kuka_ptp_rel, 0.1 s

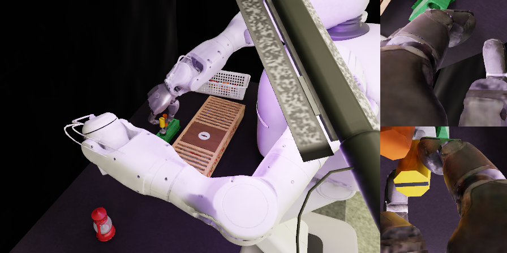R joints 93 -11 -19 72 -101 25 -17, 515 37 101, 11 -21 -97, -88 -48 0, 17, tips -45 -81 197, -44 -107 197, -26 -77 96, -5 -81 91, 14 -87 80. L joints 51 -62 53 83 -117 36 28, 498 306 219, -6 -34 -94, 99 -17 0, 15, tips -40 83 193, -39 105 192, -22 72 103, -2 75 100, 16 82 88. Camera 82 756 804, 30 -69 -66, -91 -40 1

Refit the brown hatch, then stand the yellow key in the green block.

R: PTP_REL {A1 -0.22, A2 0.01, A3 -0.01, A4 -0.40, A5 0.01, A6 -0.40, A7 0.39}
R: GRIP(0.0)
L: GRIP(17.1)
